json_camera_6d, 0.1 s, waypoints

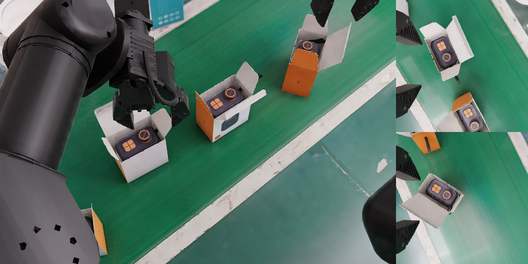R 268 -220 913, -3 42 91, 97 -20 12, 64. L -78 -21 816, -3 37 93, 100 -7 7, 64. Camera 954, 0 -45 -89
{"right": {"position": [0.268, -0.220, 0.913], "rotation": [-0.228, -0.886, 0.403, 0.973, -0.195, 0.122], "gripper": 0.064}, "left": {"position": [-0.078, -0.021, 0.816], "rotation": [-0.093, -0.925, 0.369, 0.995, -0.074, 0.065], "gripper": 0.064}}

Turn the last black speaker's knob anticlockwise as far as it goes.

{"done": true}
